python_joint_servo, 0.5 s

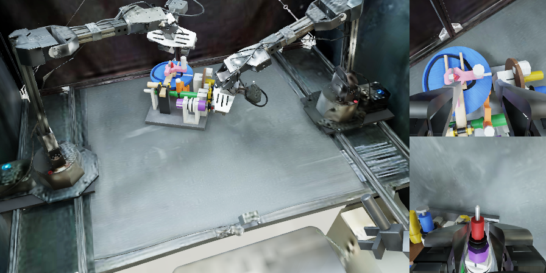R joints -1 14 10 -20 64 -146, 69 -48 93, 30 5 -95, -86 44 -25, 17. L joints 21 8 0 24 55 -43, 238 34 215, 47 -33 -82, -58 -82 0, 40. Camera -712 228 864, 64 -19 -74, -29 -96 0
right.servo_j([-0.014, 0.246, 0.176, -0.341, 1.109, -2.540])
right.gripper.move(0.017)
left.servo_j([0.367, 0.132, -0.001, 0.411, 0.954, -0.758])
left.gripper.move(0.040)

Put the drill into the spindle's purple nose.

right.servo_j([-0.021, 0.256, 0.165, -0.342, 1.106, -2.546])
right.gripper.move(0.011)
